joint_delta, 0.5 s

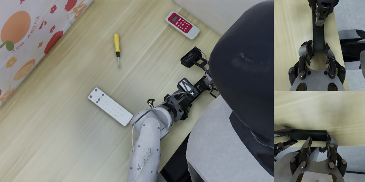R joints -104 -56 63 -130 -71 44 82, 192 -169 25, 14 8 -99, -3 -100 -9, 50. L joints 77 -67 -36 -102 79 -40 -36, 198 -69 22, -4 -71 -70, -100 6 0, 37. Camera 151 215 1206, 16 -16 -97, -71 -71 0

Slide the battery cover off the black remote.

R495508509508500502503494 L499502500501503502492485
